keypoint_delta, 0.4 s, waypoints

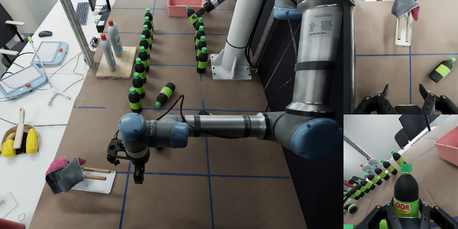R 169 880 1580, -81 52 -25, 14 59 80, 66. L -118 779 294, -2 100 -2, 4 2 100, 88. Camera 993, 0 81 58, 100 0 0

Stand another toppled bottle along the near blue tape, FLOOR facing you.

R504512505503509524482458465
